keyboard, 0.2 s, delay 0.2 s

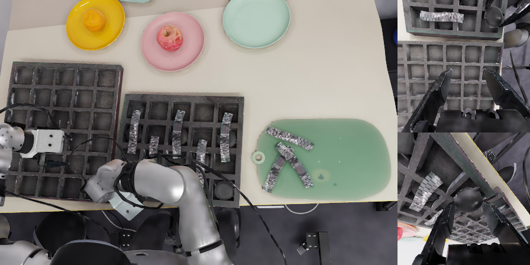R -326 805 63, -12 98 13, -76 0 -65, 48. L -454 741 138, 34 94 -2, -2 -1 -100, 58. Camera 867, -15 96 22, 99 16 0

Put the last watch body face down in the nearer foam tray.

R> d1 f5 s3 x11
